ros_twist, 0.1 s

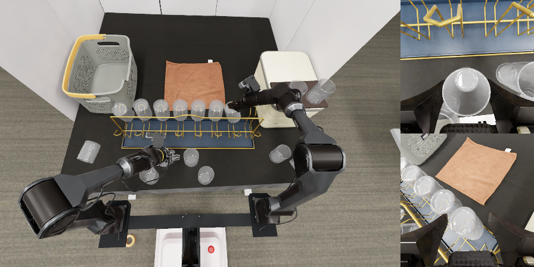R 438 -214 188, 40 48 -78, 59 -79 -18, 77. L 230 119 95, 31 -4 -95, -10 -99 0, 66. Camera 0 0 850, 40 -6 -92, -5 -100 4

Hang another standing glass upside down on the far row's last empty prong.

right_twist: {linear: {x: -0.020, y: 0.028, z: 0.102}, angular: {x: 0.38, y: 0.29, z: -0.33}}
right_gripper: {position: 0.079}
left_twist: {linear: {x: 0.000, y: -0.052, z: 0.127}, angular: {x: -0.56, y: 0.28, z: 0.28}}
left_gripper: {position: 0.056}
